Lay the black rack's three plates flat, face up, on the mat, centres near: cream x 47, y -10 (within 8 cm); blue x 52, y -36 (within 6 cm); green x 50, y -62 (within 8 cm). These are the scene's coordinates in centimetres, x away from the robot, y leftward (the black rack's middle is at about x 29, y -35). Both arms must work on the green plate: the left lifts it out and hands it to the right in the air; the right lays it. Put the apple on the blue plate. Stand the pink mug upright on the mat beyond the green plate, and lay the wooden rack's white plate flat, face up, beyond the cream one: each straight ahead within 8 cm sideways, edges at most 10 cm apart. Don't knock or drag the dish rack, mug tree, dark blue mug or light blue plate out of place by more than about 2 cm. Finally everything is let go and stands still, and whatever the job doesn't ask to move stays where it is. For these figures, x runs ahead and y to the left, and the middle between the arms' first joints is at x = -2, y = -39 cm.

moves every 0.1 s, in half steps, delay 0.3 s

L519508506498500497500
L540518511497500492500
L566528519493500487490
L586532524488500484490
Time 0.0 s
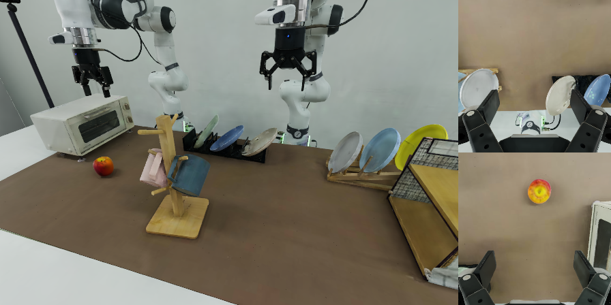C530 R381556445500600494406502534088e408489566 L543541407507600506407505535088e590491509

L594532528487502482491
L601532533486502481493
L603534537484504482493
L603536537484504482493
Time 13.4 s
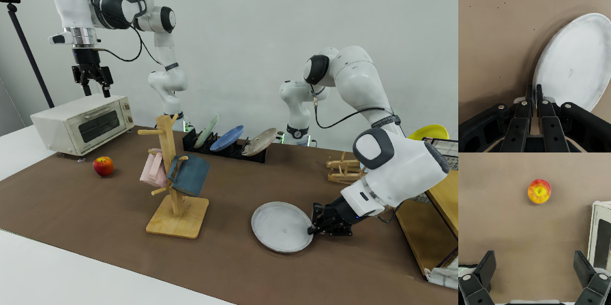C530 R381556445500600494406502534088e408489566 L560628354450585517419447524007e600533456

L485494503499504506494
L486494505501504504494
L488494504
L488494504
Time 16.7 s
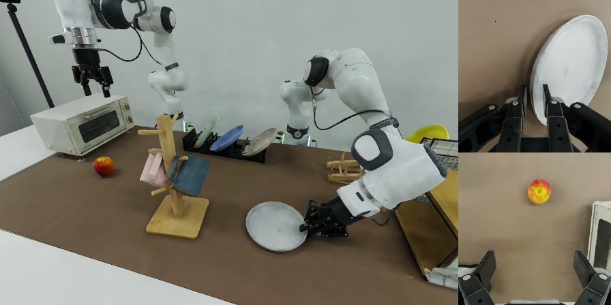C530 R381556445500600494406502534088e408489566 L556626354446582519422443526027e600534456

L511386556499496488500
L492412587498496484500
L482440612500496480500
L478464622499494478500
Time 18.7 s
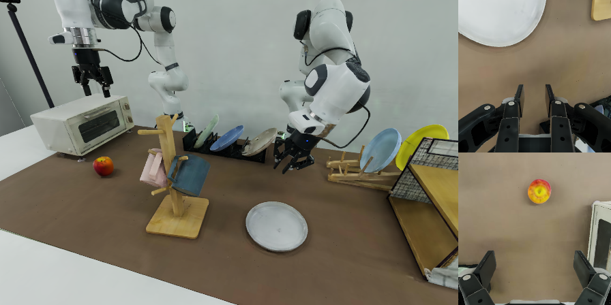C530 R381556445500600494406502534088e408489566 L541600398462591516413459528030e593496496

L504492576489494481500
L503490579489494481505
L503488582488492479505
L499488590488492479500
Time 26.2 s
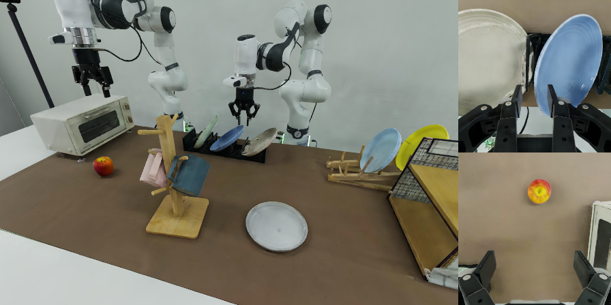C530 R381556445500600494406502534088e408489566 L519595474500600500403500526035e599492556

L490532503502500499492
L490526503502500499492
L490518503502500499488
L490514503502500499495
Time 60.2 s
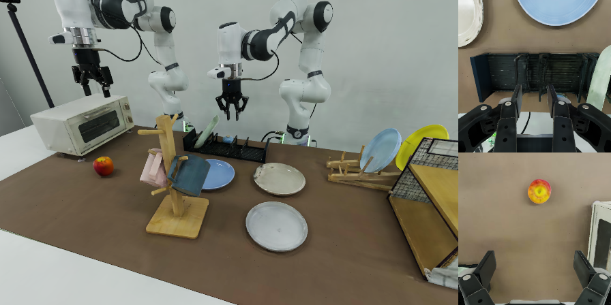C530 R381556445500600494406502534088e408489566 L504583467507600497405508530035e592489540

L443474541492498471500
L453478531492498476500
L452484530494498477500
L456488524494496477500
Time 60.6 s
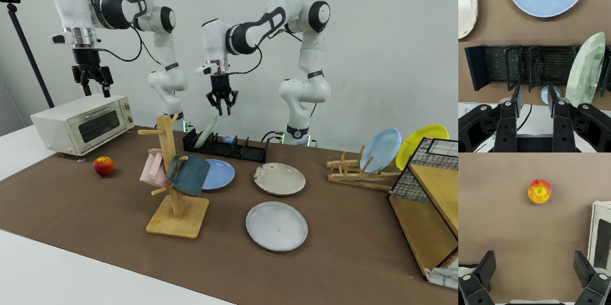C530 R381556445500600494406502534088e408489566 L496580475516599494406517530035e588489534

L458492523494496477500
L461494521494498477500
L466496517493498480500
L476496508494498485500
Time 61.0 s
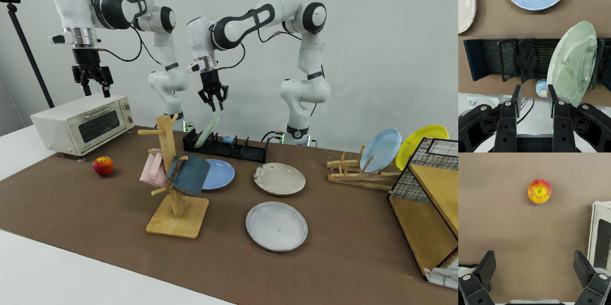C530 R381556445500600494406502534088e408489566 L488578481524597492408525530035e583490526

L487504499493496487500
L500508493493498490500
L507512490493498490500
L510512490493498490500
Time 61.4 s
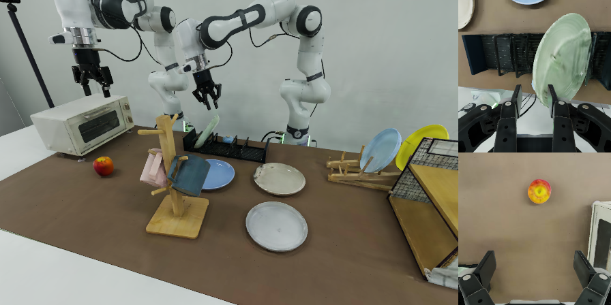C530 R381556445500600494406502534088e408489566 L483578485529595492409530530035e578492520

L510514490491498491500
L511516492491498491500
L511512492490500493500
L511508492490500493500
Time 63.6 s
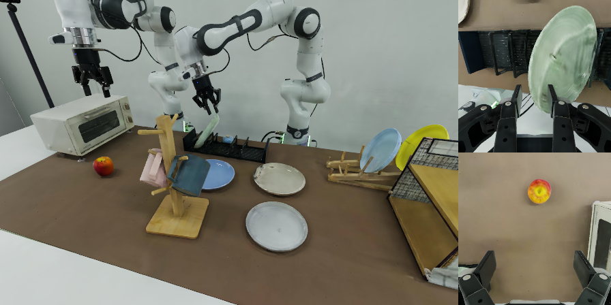C530 R381556445500600494406502534088e408489566 L485586486533594494410533530035e576493517

L515520477489500498492
L514514478489500498494
L512510479489500498500
L511508477489500498500
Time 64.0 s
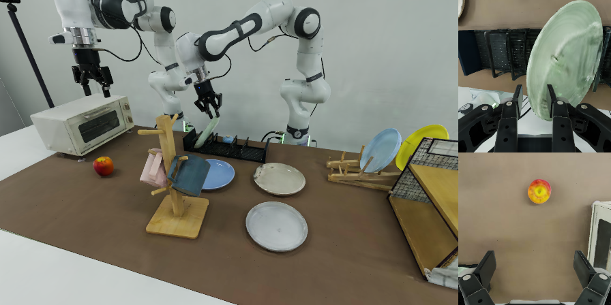C530 R381556445500600494406502534088e408489566 L486590485533594494411533530027e576493516

L511506477489500498500
L511506477489500498494
L511506477489500498494
L511506477489500498474
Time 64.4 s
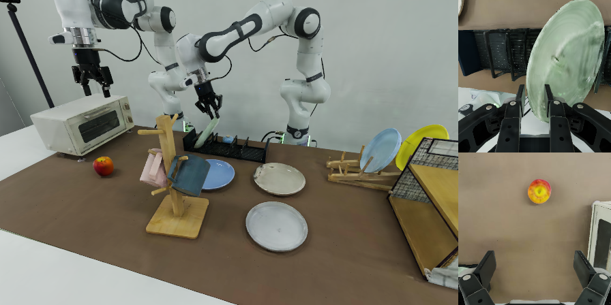C530 R381556445500600494406502534088e408489566 L486590485533594494411533530027e576493516

L510506483490500500479
L506502491493500500482
L503500498496500501492
L503500500496500501495
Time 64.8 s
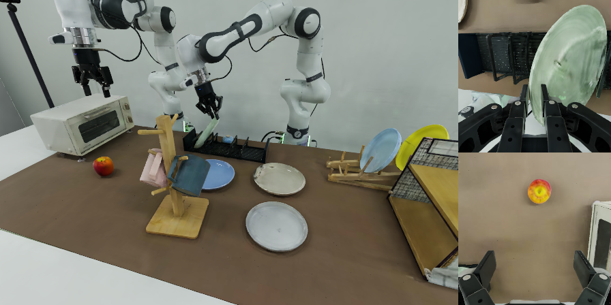C530 R381556445500600494406502534088e408489566 L487591483534594491411535529008e576493516

L503500500496500501495
L503500500496500501495
hold
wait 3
L506480498
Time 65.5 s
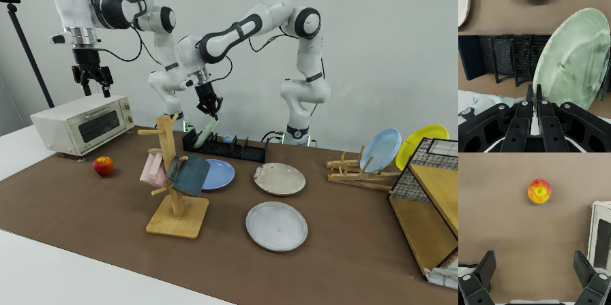C530 R381556445500600494406502534088e408489566 L488591483534594490411535529006e576493517

L508460497
L511434495
L515412497
L516382498
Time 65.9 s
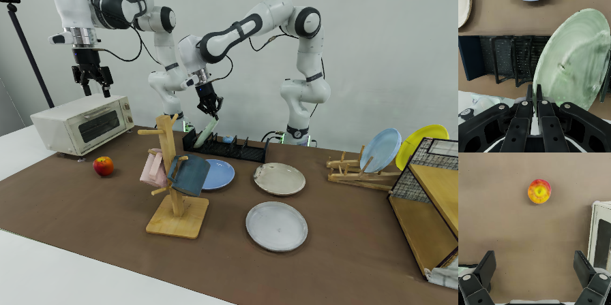C530 R381556445500600494406502534088e408489566 L488590482533594489410535528006e577492518

L515360504508502497495
L510370507510502497495
L507390510513502498495
L505430514515502497495
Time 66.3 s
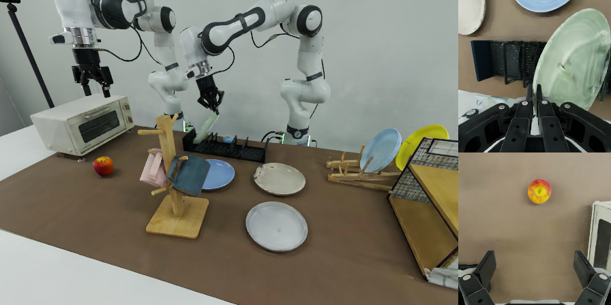C530 R381556445500600494406502534088e408489566 L489579480532593484410535526006e579491522

L505460516516502495495
L503480518516500495495
L503486518516500495495
L502486516516500495495
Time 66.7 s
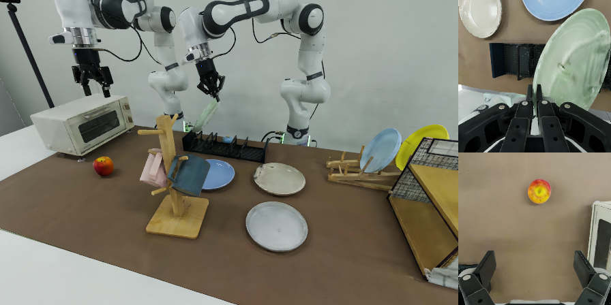C530 R381556445500600494406502534088e408489566 L490567479532593483410535525006e581490525

L502486516516500495495
L500486517516502495495
L500486517516502495495
L500486517515502497495
L500486517515502497495
L500486517515502497495
L500486517515502497495
L500486517515502497495
L499488513515500497495
L497492507510500497495
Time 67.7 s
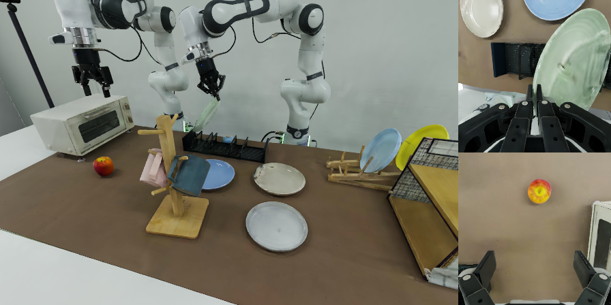C530 R381556445500600494406502534088e408489566 L490567479532593484410536526006e581490525

L497498502507500500495
hold
hold
hold
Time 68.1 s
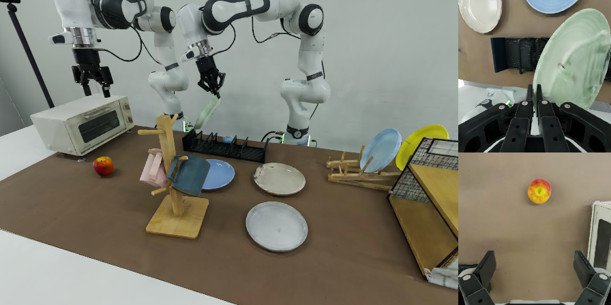C530 R381556445500600494406502534088e408489566 L490565481533594488411535528006e581490524

hold
hold
hold
hold
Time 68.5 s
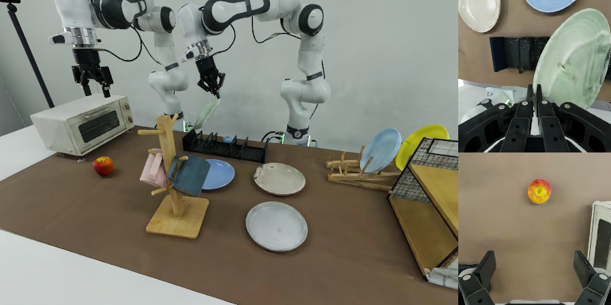C530 R381556445500600494406502534088e408489566 L490565481533594489411535528006e581490524

hold
hold
hold
hold
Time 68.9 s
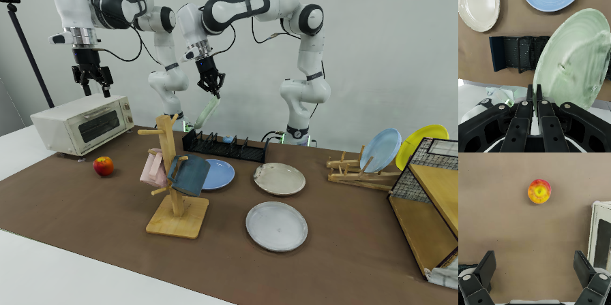C530 R381556445500600494406502534088e408489566 L490565481533594489411535528006e580490523

hold
R509502506499500496500 L495502494501498504495
R515504511497498490500 L491504487503498510495
R531506522496496481491 L478508474506498523495
R541510532494494472491 L466512460509498536495
R549512544493494466487 L461514449508498546495
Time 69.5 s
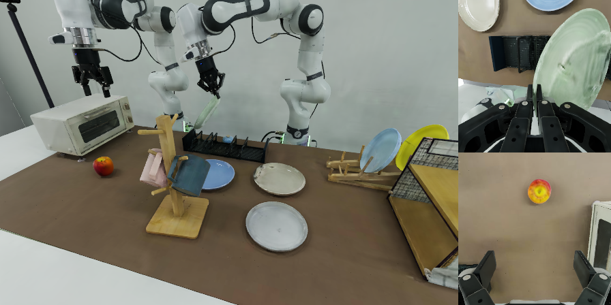C530 R382556445501600494406503534088e408489567 L490565481533594491410534528006e580490523

R553514553490492463494 L466516443508496549495
R558514557489492461488 L471518442506496550495
R561514560489492461493 L472518444504496549495
R561516560488492459487 L473518446502496550495
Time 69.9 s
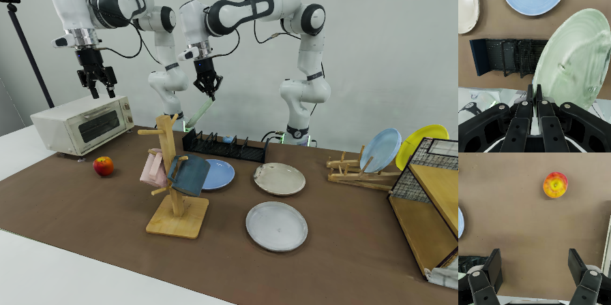C530 R388558448516598492407518532073e408488570 L483567475515599499405515529006e582490523

R562516559488492459493 L473518446502494550495
R562518559488494459487 L475516444504494549495
R562518559488494459493 L476516443504494549495
R567520558488494459488 L475516442504492549495
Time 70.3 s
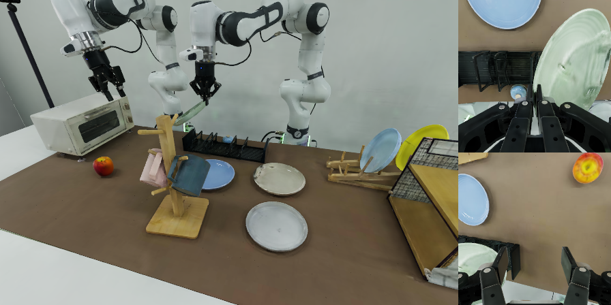C530 R397559454535593489411537527058e409487576 L476569468491599507404489527006e584489524

R566522554489494464494 L477516445504492546495
R553518546490496473494 L488514457500494534495
R548518539494496477494 L493512463498494528495
R542516531493496480495 L492510469498494524495
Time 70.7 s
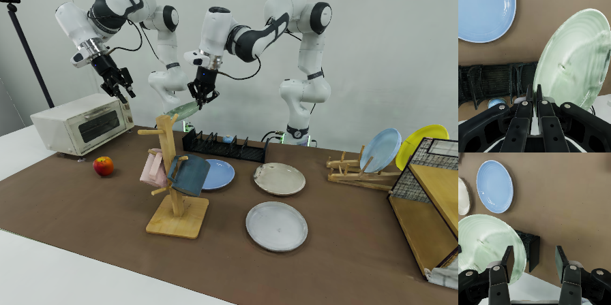C530 R406562460553584486419555523045e409487581 L470571461467593513409465524006e586489524

R542516527493498483500 L492510471499494523495
R536516523494498485500 L494512472497494520495
R528512519495500489500 L498512474496494515495
R522512514494500492500 L501512477495494511495
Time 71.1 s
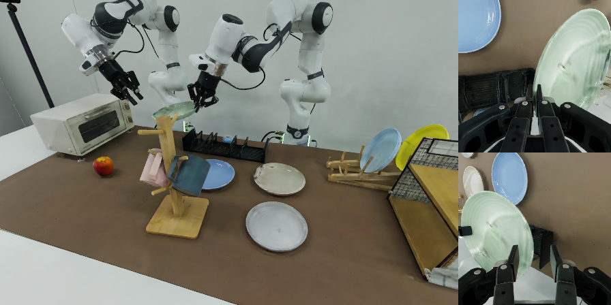C530 R412564464561578486425563520039e410487584 L467571457455588515415453521006e586489523

R519512509495500494500 L503510480496494508495
R519514506494502495500 L504510482495496506495
R518516504495502496500 L504510482495496506495
R517516503495502496500 L504510482495494506495
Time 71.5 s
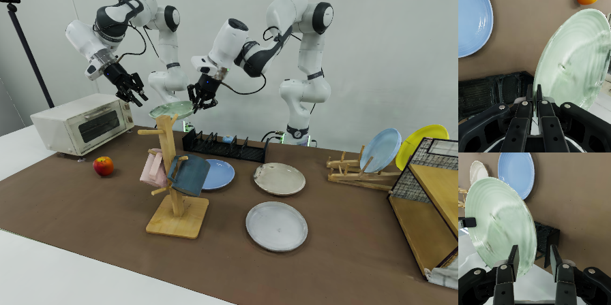C530 R415566465564575486427566518039e410487584 L466572456450585516417448520006e586489522

R513512501496504498500 L506510481495494506495
R509508499494504499500 L507510483495494504495
R504506499494504499500 L508510484495494504495
R504506499494504499500 L509510486495496504495
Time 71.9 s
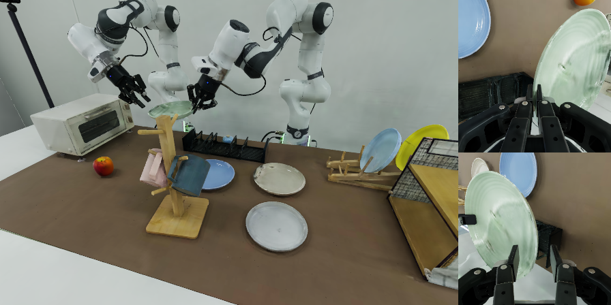C530 R417568466566574487428567518039e410487585 L465572455449584516418446520006e586489522

R504506499494504499500 L508510487495496504495
R504506499494504499500 L509510486494496502495
R504506499494504499500 L509510486494494502495
R504504499494504499500 L509510486494494502495
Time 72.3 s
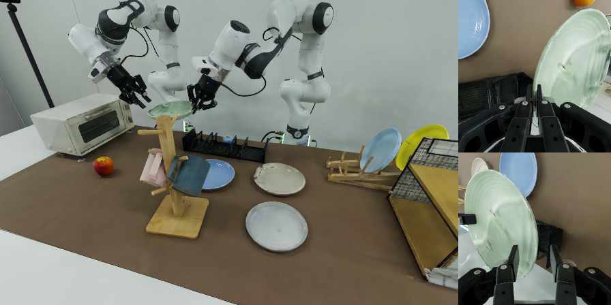C530 R417568466565574487428567518039e410487585 L465572455448584516419446520006e586489522

R506504501494504499500 L509510486494494502495
R504504502 L509510486494494502495
R502502503 L509510486494494502495
L509508491496496501495
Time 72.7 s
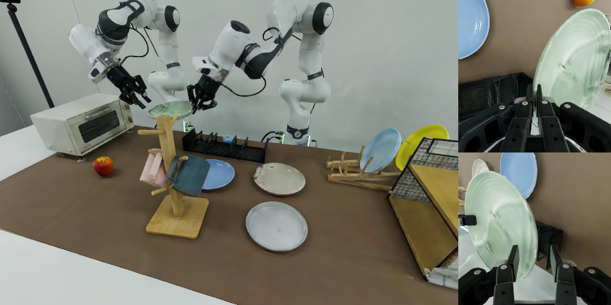C530 R417568465565574486428567518039e410487585 L465572455448584516419446520006e586489522

L506504498
hold
L501496504
L501496504
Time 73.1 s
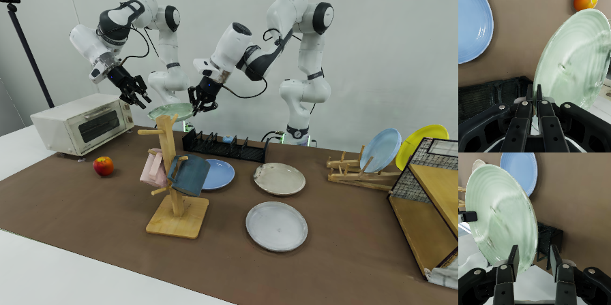C530 R418568465565574486428567518039e410487585 L466574453447584514418446519005e586489522

L502496503
L502496503
L504496502
L503498500
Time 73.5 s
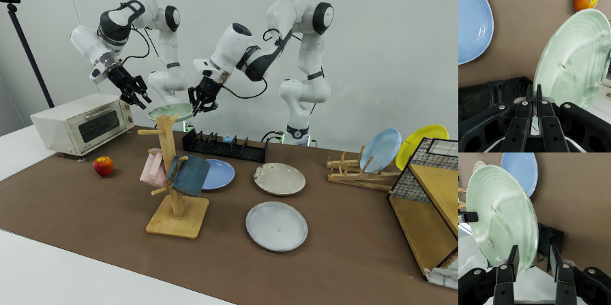C530 R418568466565574484428567518039e410487586 L466574453447584514418446519005e586489522

hold
hold
hold
hold
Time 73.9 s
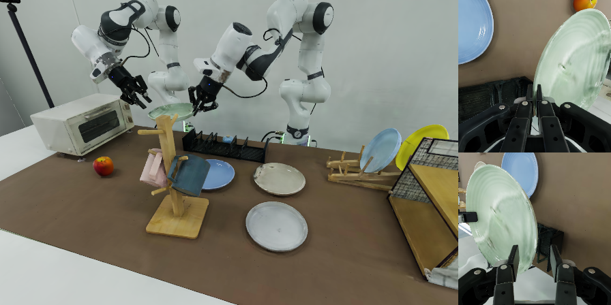C530 R418568466565574484428567518039e410487587 L466573453447584513418446520005e586489522

R510514490
R519524486503500500500
R519526486
R521530485
R519528486
R521528488
R516522491
